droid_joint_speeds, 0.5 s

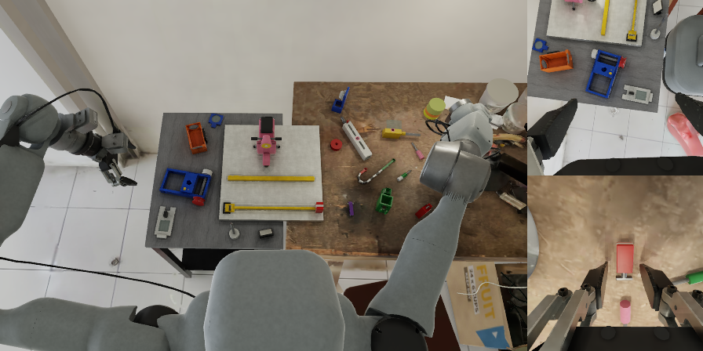R joints -142 -63 17 43 -57 32 49, 546 -539 20, -1 0 -100, -31 95 0, 39. L joints -69 -13 92 -92 -34 23 87, 426 352 299, 7 -39 -92, -98 -17 0, 100. Camera -7 4 1229, 40 2 -91, 1 -100 -1

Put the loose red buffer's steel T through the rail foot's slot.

[-0.02, 0.00, -0.01, -0.01, 0.02, -0.01, -0.01, 0.60, 0.00, 0.00, 0.00, 0.00, 0.00, 0.00, 0.00, 0.00]
